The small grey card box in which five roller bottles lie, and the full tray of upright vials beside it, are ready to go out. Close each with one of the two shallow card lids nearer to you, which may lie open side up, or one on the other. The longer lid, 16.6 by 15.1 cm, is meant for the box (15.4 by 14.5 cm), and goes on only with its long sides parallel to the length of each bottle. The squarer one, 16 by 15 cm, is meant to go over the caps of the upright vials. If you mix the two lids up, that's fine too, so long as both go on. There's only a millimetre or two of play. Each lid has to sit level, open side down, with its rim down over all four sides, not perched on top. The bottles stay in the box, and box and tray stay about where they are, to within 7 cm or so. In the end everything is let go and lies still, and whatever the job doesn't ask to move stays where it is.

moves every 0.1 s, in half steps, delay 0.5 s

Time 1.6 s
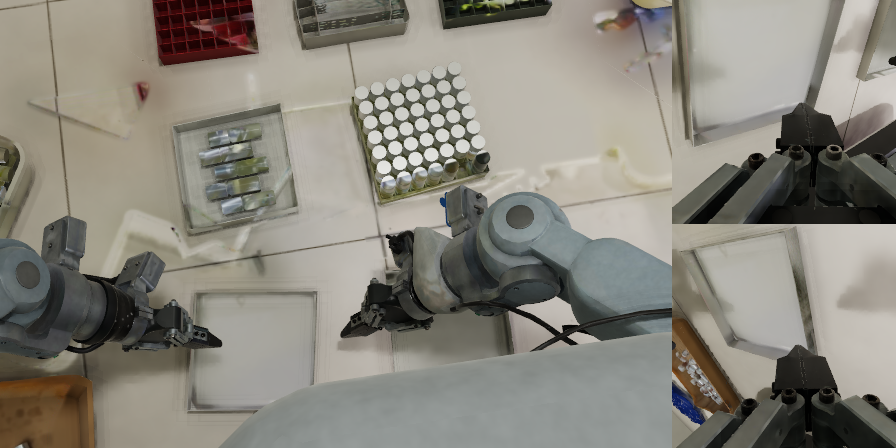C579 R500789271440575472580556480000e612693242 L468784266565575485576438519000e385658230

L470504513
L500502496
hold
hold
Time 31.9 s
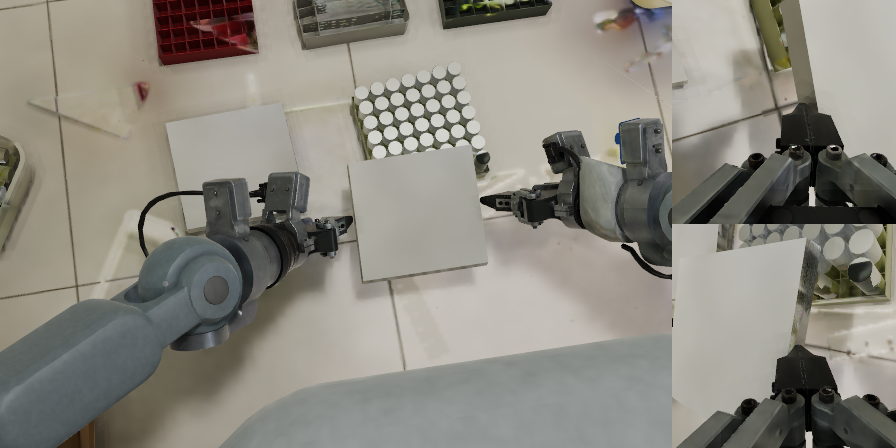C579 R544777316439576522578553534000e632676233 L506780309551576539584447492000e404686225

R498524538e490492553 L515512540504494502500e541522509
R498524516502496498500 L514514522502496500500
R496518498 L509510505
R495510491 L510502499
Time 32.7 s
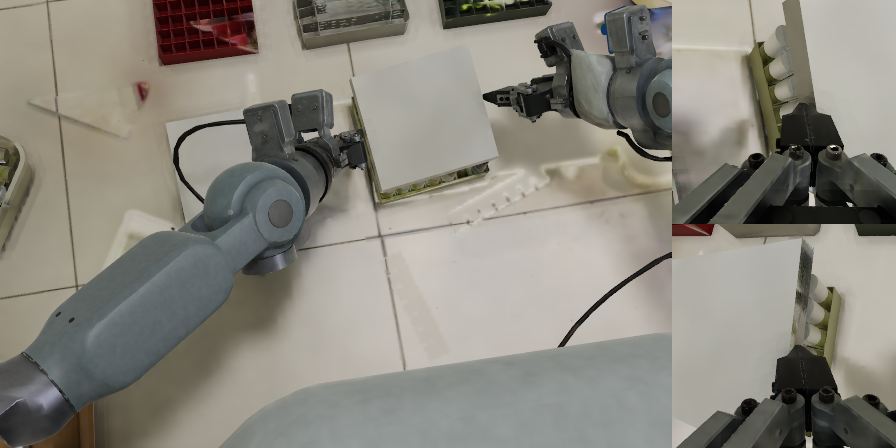C579 R546779347442577526578543545000e626677257 L509781336537577552590456502000e420695236

R495504493 L508496499
R495502493 L508496499
R493502493 L506496499
R493502495 L506496499
R495502495 L506498499
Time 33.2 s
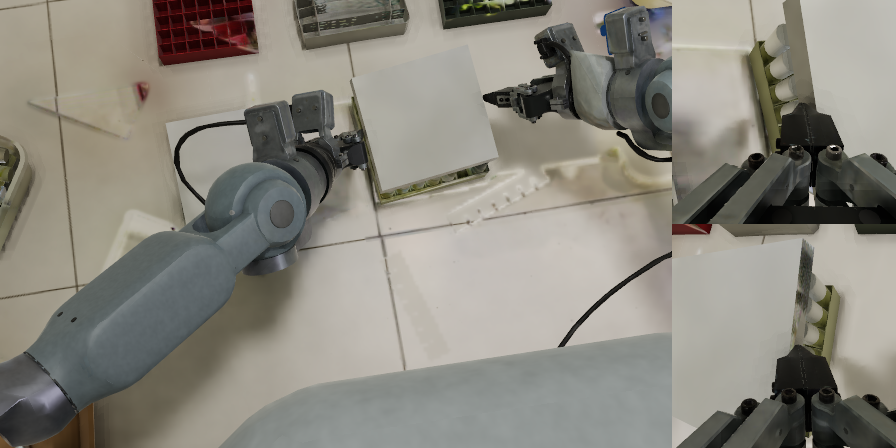C579 R547780347442578526578543545000e626677257 L509782336537577552590456502000e420695236

R493500495 L506498499
R493500495 L506498499
R493500495 L506498499
R493500495 L506498499
R493500495 L506498499
R493500495 L506498499
R493498489498502498500 L506500497500502496500
R494496485496504496500 L505500495499504492500
R490496485 L503506494499502494500
R489500493e506486515 L500508496
R493510495e504486521 L504512496
R495520495 L508516497
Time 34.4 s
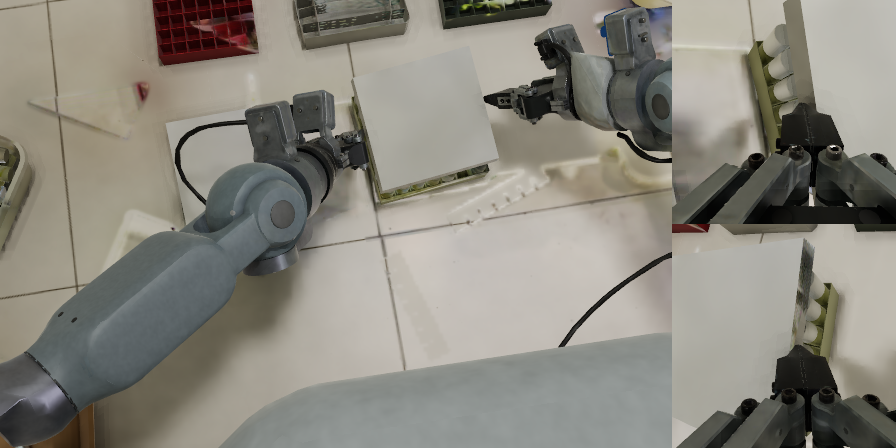C579 R547780346443578526579542545000e626677257 L510781336538577552589455501000e420695236

R495520495 L508518497
R492518497 L506518499
R492510501e498494518 L506510503
R491502505e499490522 L504504504
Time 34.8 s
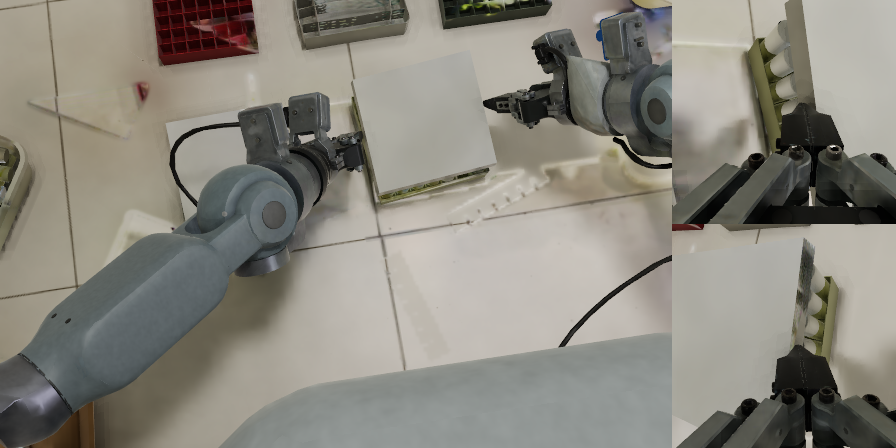C579 R547781345445579526580542543000e627676257 L509783335540576551588453501000e419695235

R493500509 L507496511
R493500511 L507496513
R491504505492498499500 L505500511492502497500
R491506505486498498500 L503504508487500494500
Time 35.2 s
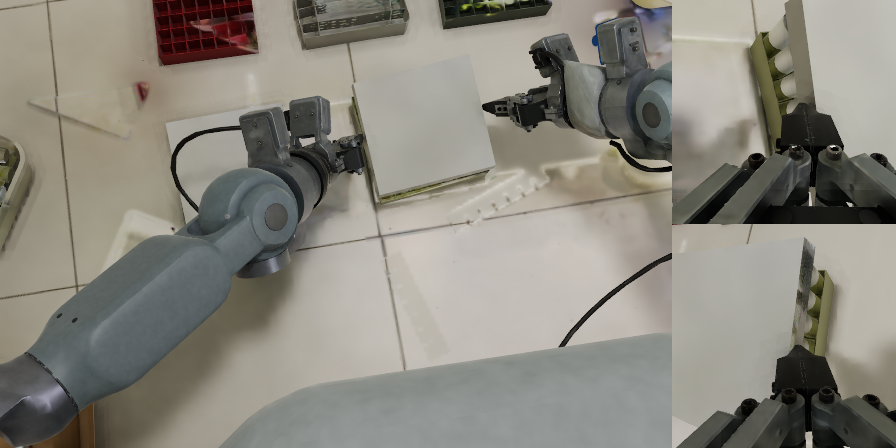C579 R547784345445579526580541543000e626676259 L509786335540576551588453501000e421695236

R491508505486500498500e487490539 L503504512489500495500
R490508503488500499500e489486539 L503506508488500497500
R492508499492500497500 L507504505492500497500
R493508495 L510504503496498498500
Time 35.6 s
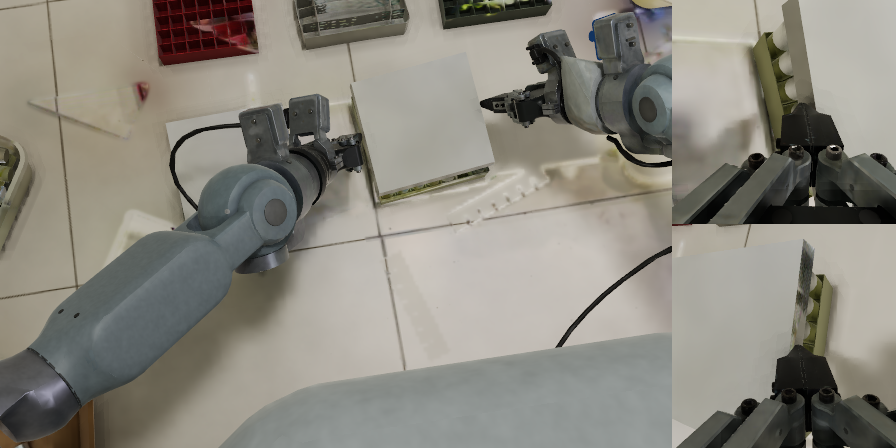C579 R546785347445580525580541543000e625675263 L509787336540577549588453501000e421695237

R491510493 L510506501
R491512491e496492518 L510508499
R491510491e498490518 L510504497
R491506489 L510500497
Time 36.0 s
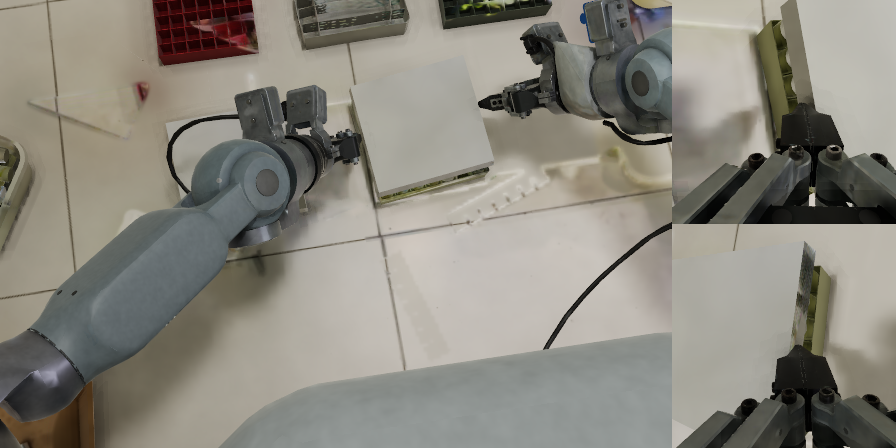C579 R546787347447583517581543539000e623674269 L509790336542580542587451505000e423695240

R499502492 L503498494
R507502495 L495498491
R511496495 L489494491
R516492498 L485492490
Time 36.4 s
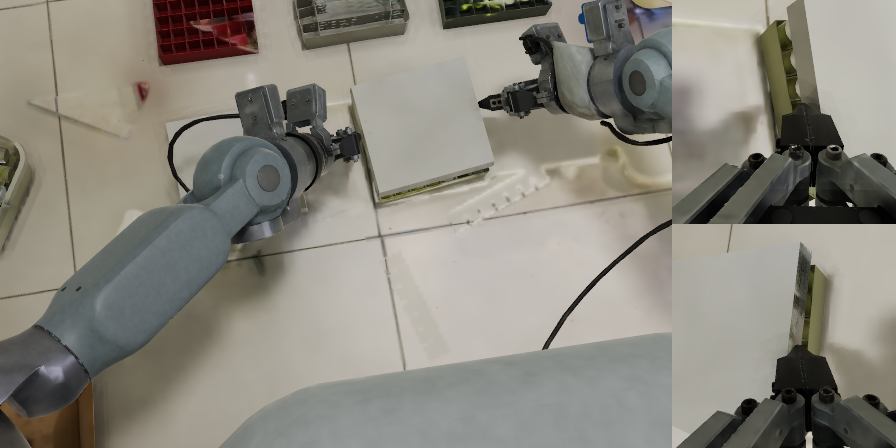C579 R546788347448583518582543538000e623673270 L509791337542580542587451507000e424696241

R520474502e519468512 L481478492
R523460507e527458513 L477466493
R527462511 L474466497
R525472509 L474476499e472482501
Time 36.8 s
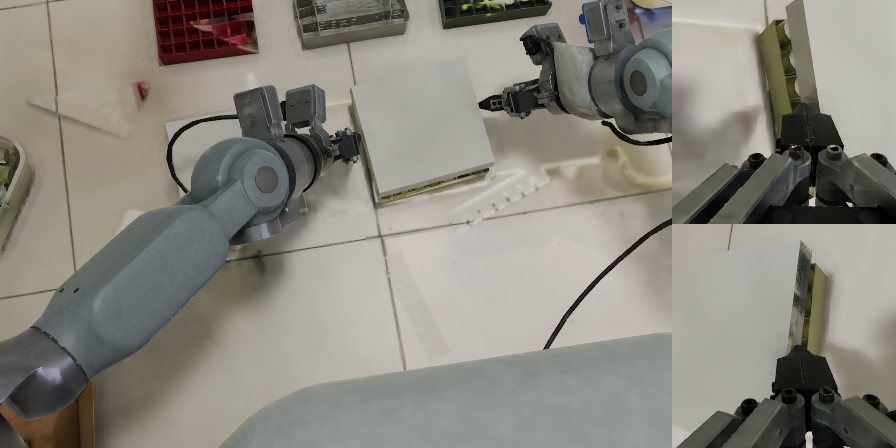C579 R546788347447583517581544539000e623671271 L509790336543580542587450506000e423695240

R519488506 L478492497e479486504
R519496510e505488507 L480502502
R519500508e503490506 L480508500
R521502509 L478510499
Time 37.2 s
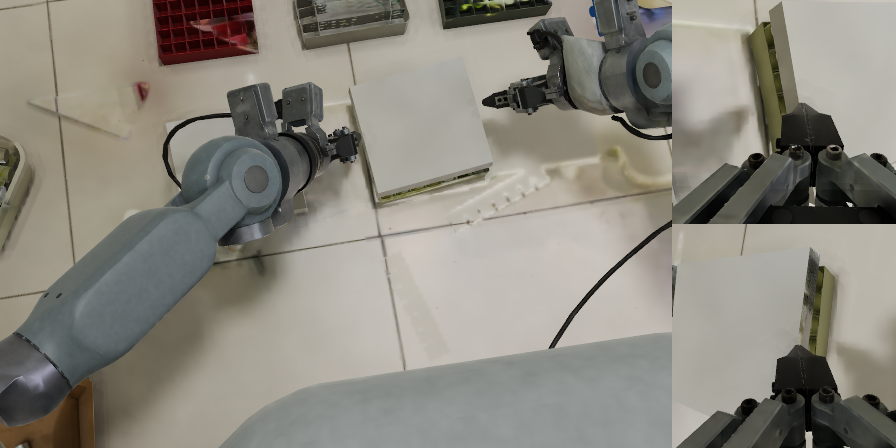C579 R547782347446582516580546539000e626667273 L508784335545579542586449505000e420694239

R521504509 L478510501
R519502508 L486508500
R515502508 L492504501
R509500505 L494502501
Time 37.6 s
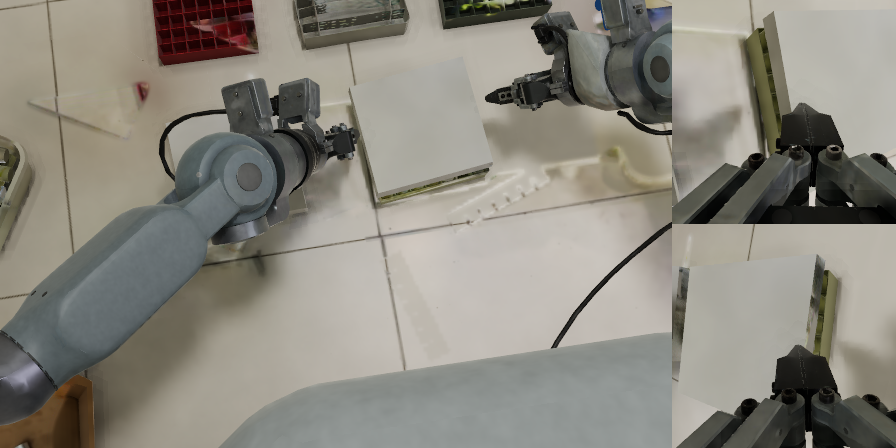C579 R547780346445582515580546539000e628664273 L508781335545579542586449505000e417692239

R504500502 L496502502
hold
hold
hold
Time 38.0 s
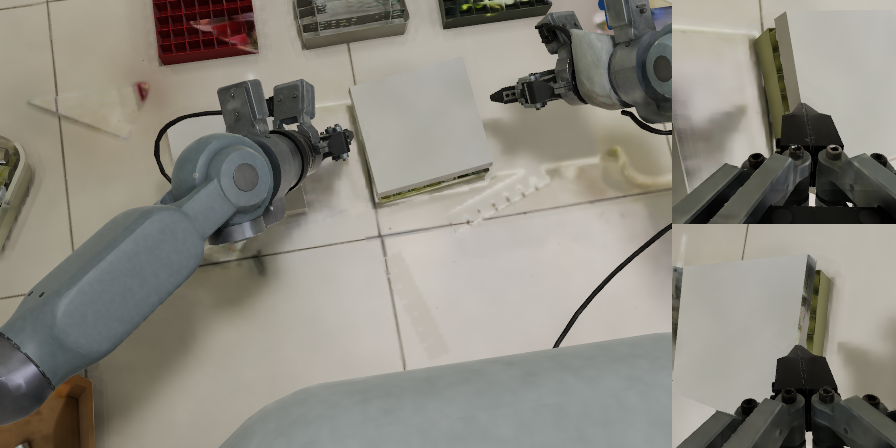C579 R549780347447583516581545539000e628664273 L506782335544580542586450506000e417692239

hold
R495502489 L511496493
R489506477 L522494484
R479508457 L538498472
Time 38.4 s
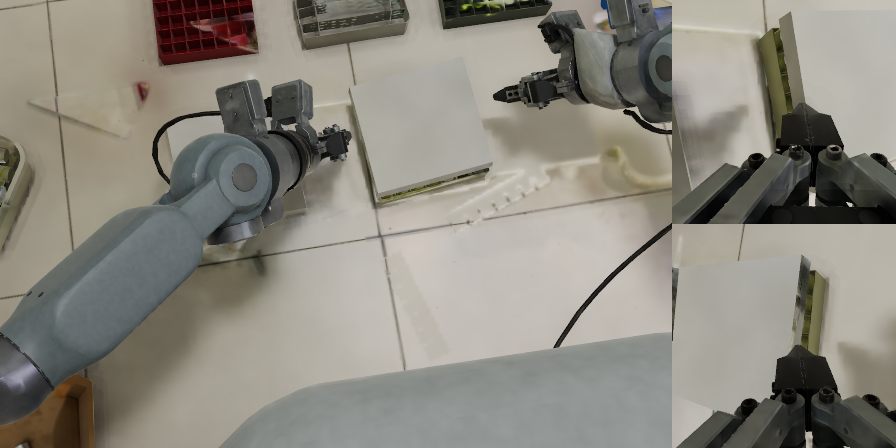C579 R550780347447583516581544538000e628664273 L505782335543580542586450506000e417692239

R474508449 L546504465
R474514451e504494498 L547516463
R475522453e500498502 L544524467
R488526468 L527528477
R494522483 L512524487
R497518494 L500518496
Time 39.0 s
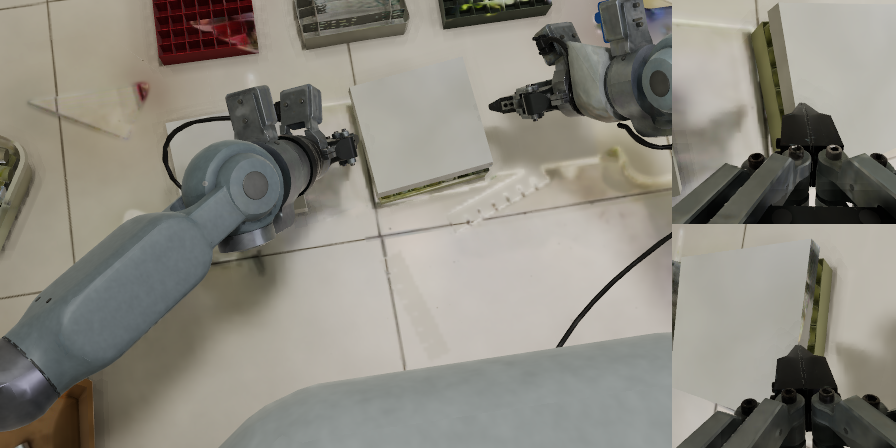C579 R548781343448583517582543538000e629664271 L509782333542580542587451507000e418693238

R499518494 L505516495
R499514492 L507512495
R501512492e495496511 L505510493
R501510490e497494512 L503508490
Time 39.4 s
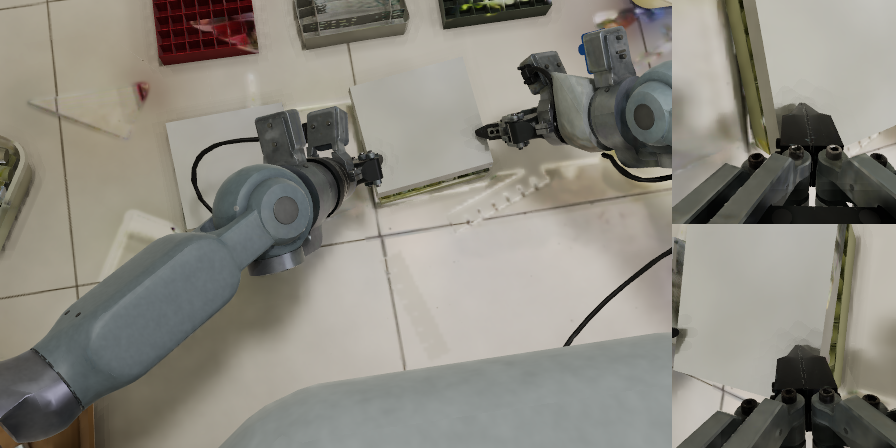C579 R544784336447583517581544539000e630664270 L515785328543580542587450506000e421696237

R501510490 L503506492
R503496490 L503494492
R503484490 L503482492
R514466498 L489464491
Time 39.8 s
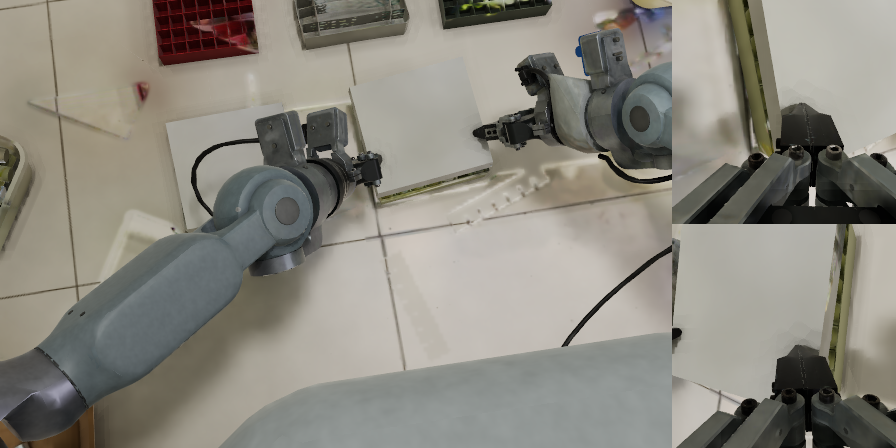C579 R544786337447583517581544538000e629665271 L515787329543580542586450506000e422696237

R521452507 L475452491
R515464510 L480468496
R500484504 L500484498
R492496497 L506496497
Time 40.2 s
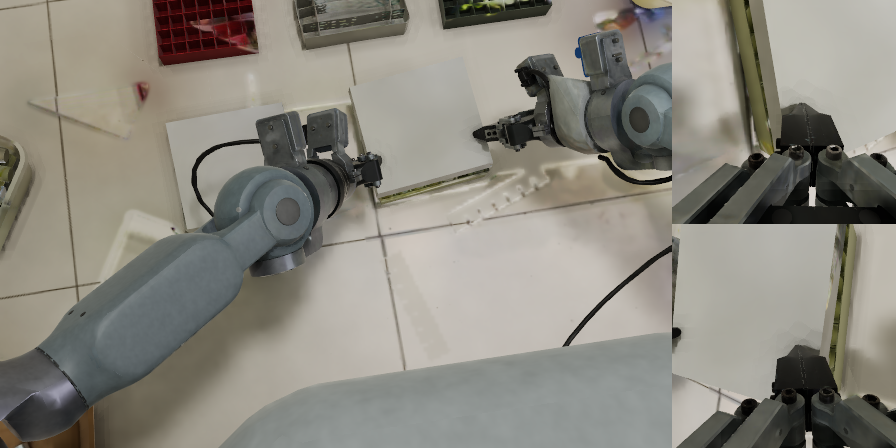C579 R544786336447583517581544538000e629663272 L515787328543580542587450506000e421696237

R494498497 L504498496
R494498499 L502500496
R494498499 L502500496
R496498500
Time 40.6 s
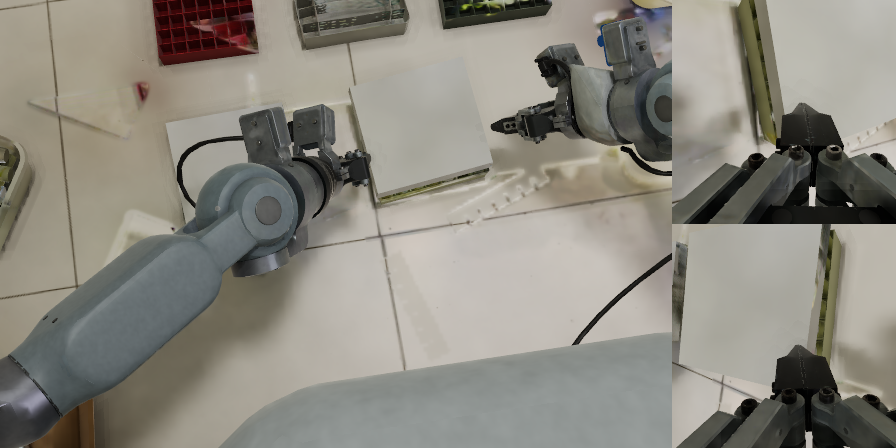C579 R549780337448584517582543538000e633659271 L512780327543580542587451506000e417694235

hold
hold
hold
R501484492498500500540 L495484491500502500540
R504468486498500500540 L490468485500502500540
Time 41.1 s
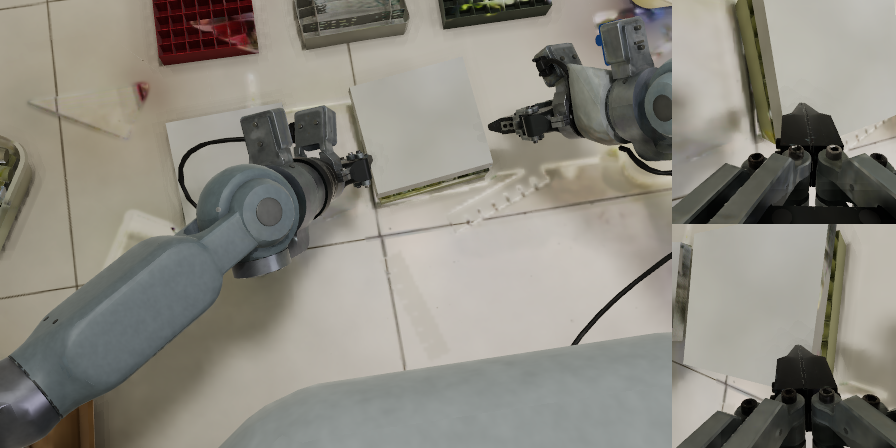C579 R548779337447583517581544538000e633659271 L512780327543580542587450506000e417694235

R509448473500500500540 L476448465500500500540
R511436459502500500540 L468436446500500500540
R511442441502500500540 L458440427502500498540
R508452432500498502540 L457446418502500498540
R511464427500498502534 L453464408500502500535
R515474427500500500521 L454468410500502498522
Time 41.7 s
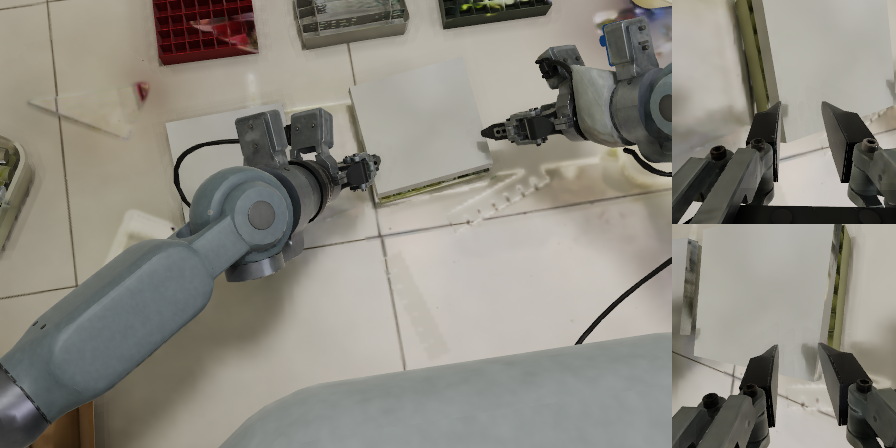C579 R548775334447584516581544538034e635656269 L510776324543580541587450506033e414692232

R512488437498500500509 L462482429500500500510e461456439
R505494454 L474490449e477470453
R504498480 L491494477
R503502492 L495500495
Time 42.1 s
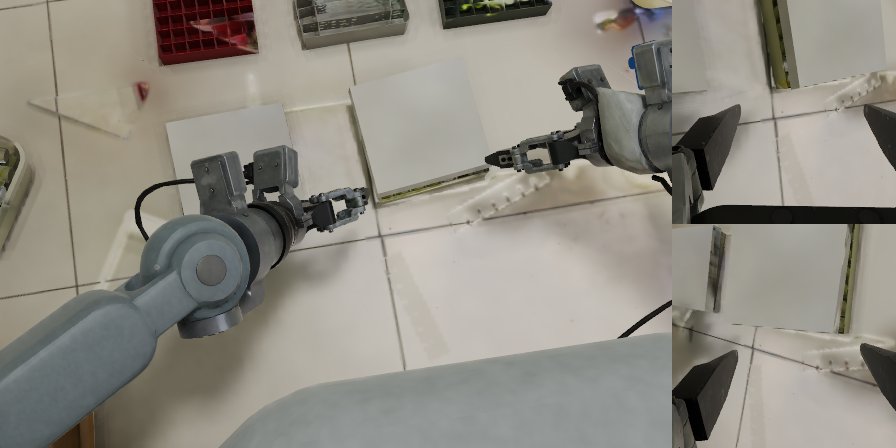C579 R551764323447583516581544538086e643646261 L501766309543580541587450506085e402684221

L500498504
hold
hold
hold
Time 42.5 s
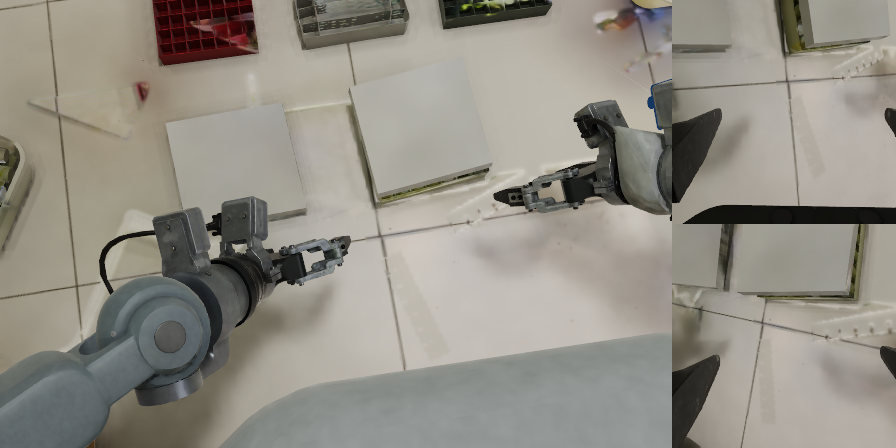C579 R553762313447583516581545538101e646640256 L494763296544580541586450506101e394676211

hold
hold
hold
hold
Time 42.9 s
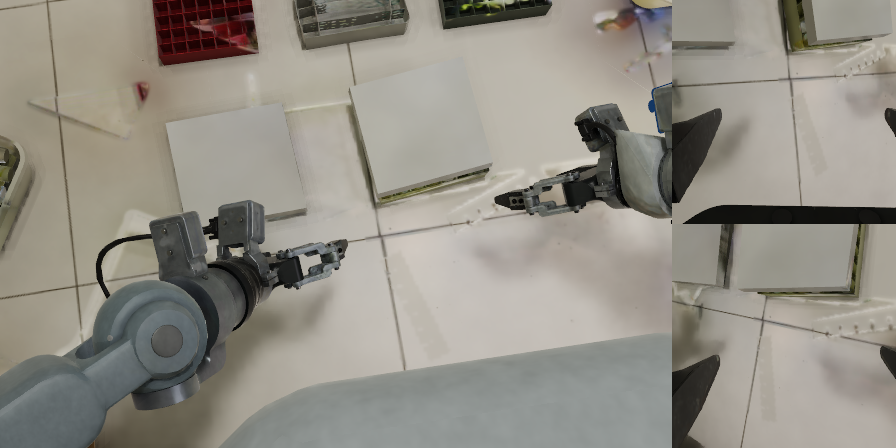C579 R553762312447583516581545538101e646640256 L494763295543580541587450506101e393675210

hold
hold
hold
hold
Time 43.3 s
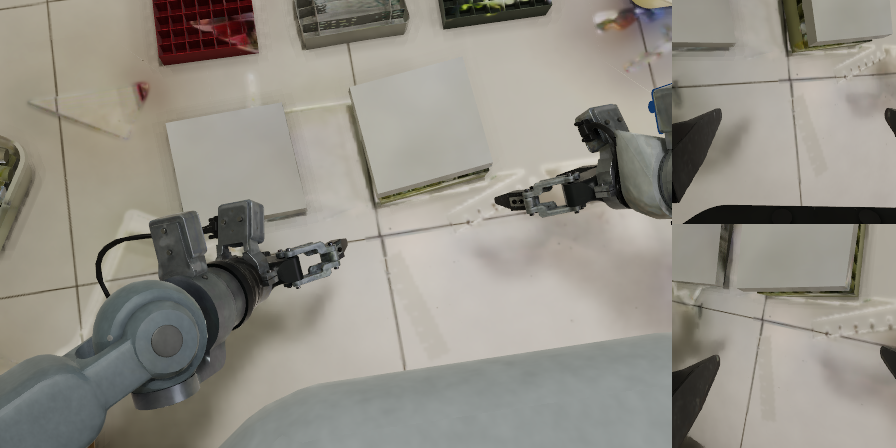C579 R553762312447583516581545538101e646640256 L494763296543580541587450506101e393675210

hold
hold
hold
hold
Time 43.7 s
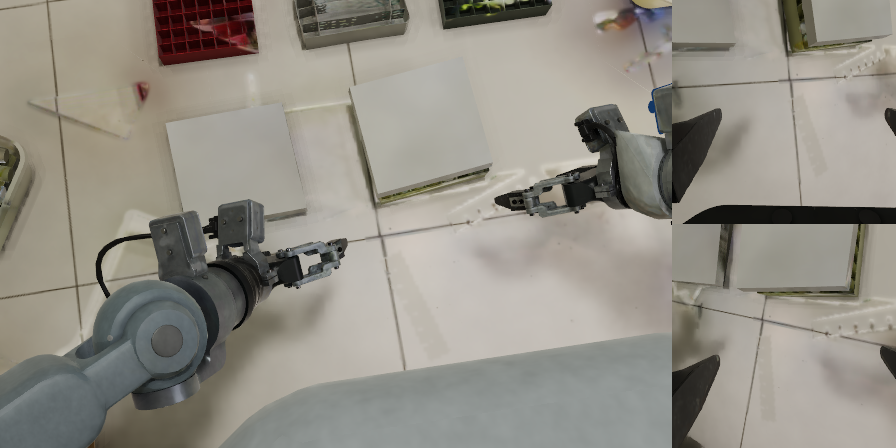C579 R554762312447583516581545538101e646640256 L494763296543580541587450506101e393675210

done
